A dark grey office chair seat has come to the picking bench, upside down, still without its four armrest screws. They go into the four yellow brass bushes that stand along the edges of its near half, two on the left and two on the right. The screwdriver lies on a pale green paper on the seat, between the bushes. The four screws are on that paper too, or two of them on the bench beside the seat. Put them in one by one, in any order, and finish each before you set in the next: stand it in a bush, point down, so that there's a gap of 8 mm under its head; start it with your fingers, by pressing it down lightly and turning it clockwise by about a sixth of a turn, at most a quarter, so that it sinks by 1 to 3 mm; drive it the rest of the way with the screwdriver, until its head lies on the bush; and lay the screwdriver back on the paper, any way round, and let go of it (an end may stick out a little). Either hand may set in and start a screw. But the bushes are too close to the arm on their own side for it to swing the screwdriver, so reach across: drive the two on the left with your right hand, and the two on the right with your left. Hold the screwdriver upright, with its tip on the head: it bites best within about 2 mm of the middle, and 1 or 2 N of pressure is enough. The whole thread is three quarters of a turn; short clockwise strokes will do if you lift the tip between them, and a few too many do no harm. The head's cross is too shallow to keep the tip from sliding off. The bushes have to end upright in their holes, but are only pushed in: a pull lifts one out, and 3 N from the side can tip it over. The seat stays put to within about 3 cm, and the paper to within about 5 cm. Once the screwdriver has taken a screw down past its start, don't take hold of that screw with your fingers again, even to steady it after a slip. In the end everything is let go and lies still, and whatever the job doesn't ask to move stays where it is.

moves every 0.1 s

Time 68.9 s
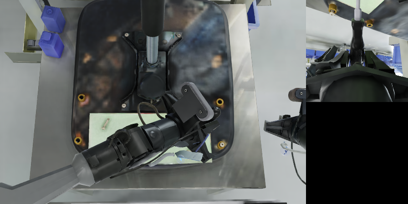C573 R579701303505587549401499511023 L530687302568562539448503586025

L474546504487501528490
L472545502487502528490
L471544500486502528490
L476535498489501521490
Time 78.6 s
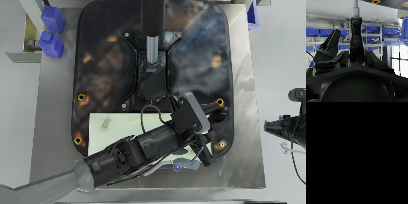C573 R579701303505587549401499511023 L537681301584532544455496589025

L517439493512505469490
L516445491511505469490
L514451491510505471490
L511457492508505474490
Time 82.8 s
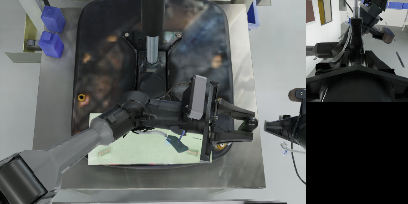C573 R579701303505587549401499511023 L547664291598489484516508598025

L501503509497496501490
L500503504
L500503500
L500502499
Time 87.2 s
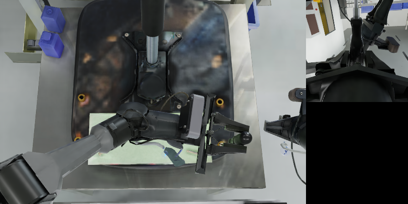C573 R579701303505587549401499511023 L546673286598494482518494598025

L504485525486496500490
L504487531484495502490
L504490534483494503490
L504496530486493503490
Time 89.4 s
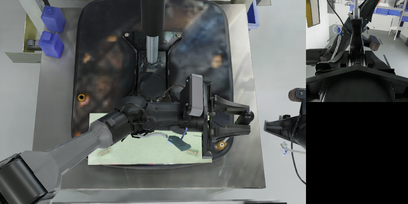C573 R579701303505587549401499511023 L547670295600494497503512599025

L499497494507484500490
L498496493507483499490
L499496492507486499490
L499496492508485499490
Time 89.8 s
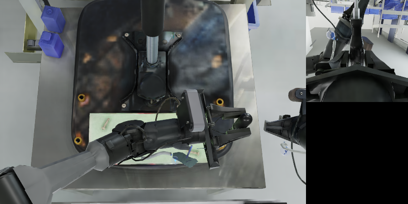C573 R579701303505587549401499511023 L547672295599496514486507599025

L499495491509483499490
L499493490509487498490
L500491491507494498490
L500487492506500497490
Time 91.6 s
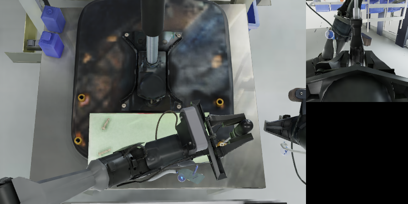C573 R579701303505587549401499511023 L546670292596492528471499596025

L502529502498500506490
L502536502497507509490
L502536501498514510490
L501527499498521508490
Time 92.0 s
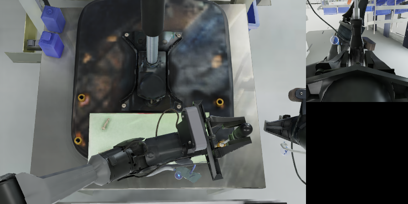C573 R579701303505587549401499511023 L547674291598494518481497598025

L501526498498523507490
L500525499497523507490
L500524500496522507490
L499508502495514503490
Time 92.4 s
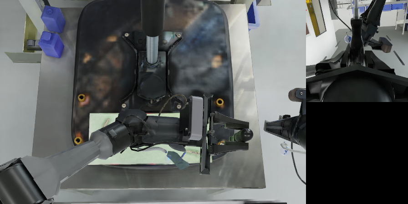C573 R579701303505587549401499511023 L547674288599495489511494599025

L499493505494506499490
L500492510493491498490
L501493515493481498490
L501497518494473500490
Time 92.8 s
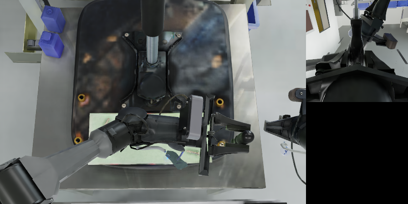C573 R579701303505587549401499511023 L547671286599491491509496600025

L501502520494470501490
L500507521494469502490
L498510521494469502490
L497513517495478503490
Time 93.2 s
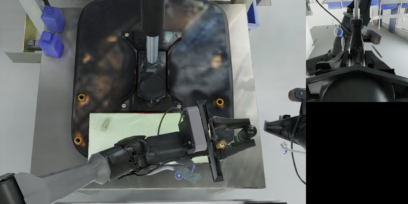C573 R579701303505587549401499511023 L548670290597490520480497598025

L497515513496487503490
L497523509496494506490
L499530506496497508490
L500534503496505510490
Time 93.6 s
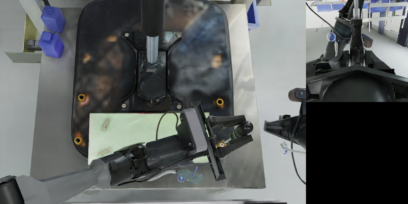C573 R579701303505587549401499511023 L547673292596492527473498596025

L501536502497513511490
L501530500497520509490
L501525499498523508490
L500525500497523507490
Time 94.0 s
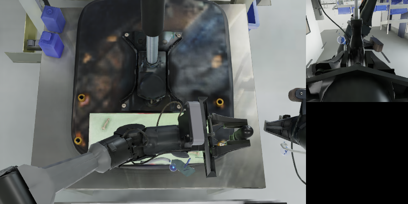C573 R579701303505587549401499511023 L547674289600494503496495600025

L500524500497522507490
L499508502495514503490
L498493505494506499490
L500492511493491499490
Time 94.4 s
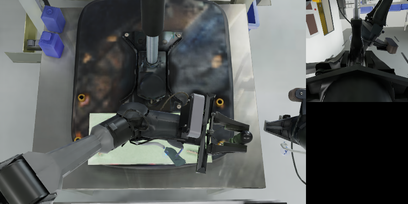C573 R579701303505587549401499511023 L547673287598494484516495599025

L501492515494480498490
L501497518494473499490
L501501520494469501490
L500507522494469502490
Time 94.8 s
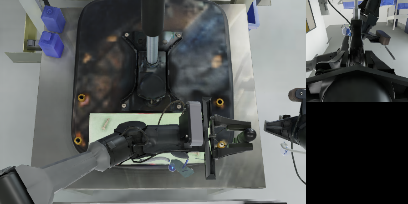C573 R579701303505587549401499511023 L548669288599490505494496600025

L498510521494469503490
L497513517495478503490
L496515512496487503490
L497523509496494505490
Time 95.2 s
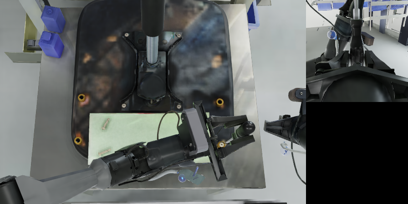C573 R579701303505587549401499511023 L547671291596491527473498596025

L499530505496497508490
L500533503496506510490
L501536501497514511490
L501531500497520509490
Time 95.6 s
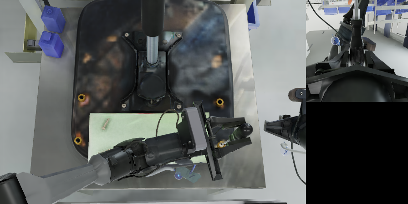C573 R579701303505587549401499511023 L547674291598494518482497598025

L501525499498522507490
L500524500497522507490
L500524501497522507490
L499508502495515503490
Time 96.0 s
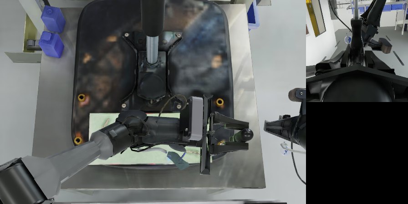C573 R579701303505587549401499511023 L547675288599495489510494599025

L498492504494507499490
L500489514490499499490
L502486522487497500490
L503487528485496502490
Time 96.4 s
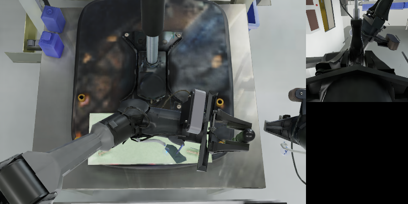C573 R579701303505587549401499511023 L547671287598493482518498598025

L503489532484495503490
L503497527487494504490
L503503522490494503490
L503507519492493502490
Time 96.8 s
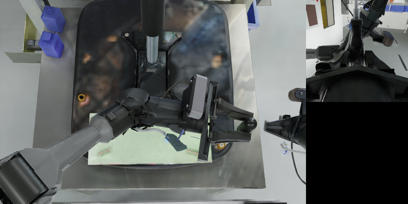C573 R579701303505587549401499511023 L547666291598492481519506598025

L503507518493493502490
L503506518494493502490
L502506518494493502490
L502505517495493501490
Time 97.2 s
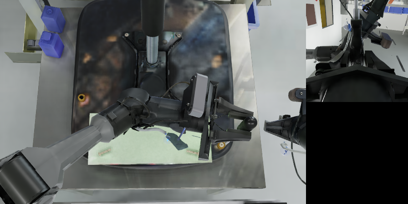C573 R579701303505587549401499511023 L547667292598493483518509598025

L502504513496494501490
L501503508498497501490
L500503503
L499502500
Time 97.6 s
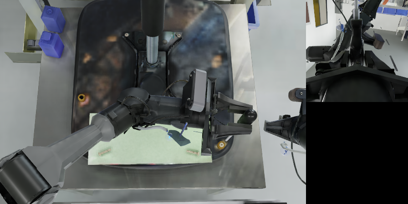C573 R579701303505587549401499511023 L548668295599493488513512598025

hold
L499500498
L500500498
hold
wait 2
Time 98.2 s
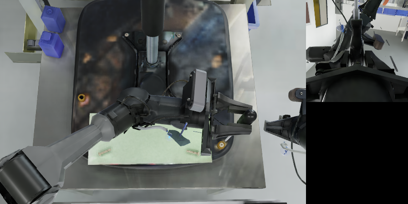C573 R579701303505587549401499511023 L548668295599493487513512598025

hold
hold
L499501498502492499490
L498503496504485500490
L498502497504486500490
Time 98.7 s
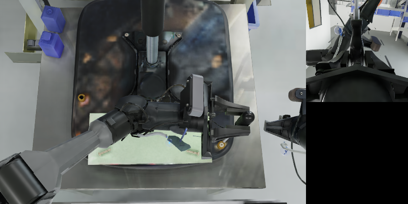C573 R579701303505587549401499511023 L547671295600495496505511599025

L499498496505485499490
L498497495506483498490
L499498494506486499490
L499498493507485499490
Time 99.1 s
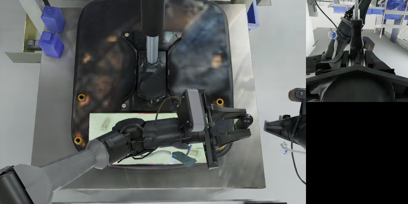C573 R579701303505587549401499511023 L547672295599496514487507599025

L499498492507483499490
L499496492507487499490
L499494493506494499490
L500490494505500498490
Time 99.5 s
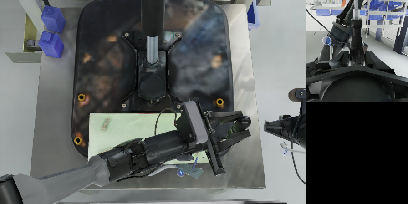C573 R579701303505587549401499511023 L546674295596498529471504596025

L500489492506502497490
L501489490506503497490
L501488490506504497490
L501489490505504497490
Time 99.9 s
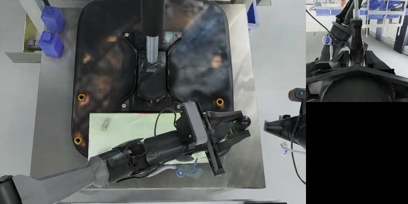C573 R579701303505587549401499511023 L546674294596497528472502596025

L501491492503503497490
L501494495502502498490
L501497497
hold
